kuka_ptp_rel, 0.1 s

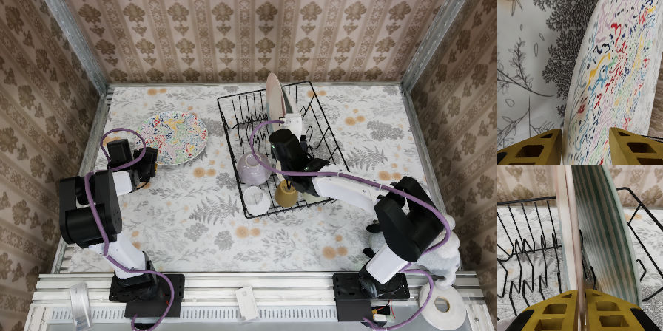R joints 41 94 56 5 37 20, 400 -84 177, 90 0 -44, 1 -100 2, 2. L joints 13 97 38 14 21 -70, 395 332 48, 71 -20 -67, 65 -18 74, 28. Camera -164 24 992, 49 0 -87, 0 -100 0

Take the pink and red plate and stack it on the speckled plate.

R: PTP_REL {A1 0.44, A2 -1.84, A3 1.99, A4 0.21, A5 1.34, A6 -1.50}
R: GRIP(0.0)
L: PTP_REL {A1 0.33, A2 -2.82, A3 -1.61, A4 -1.38, A5 0.08, A6 0.03}
L: GRIP(31.5)
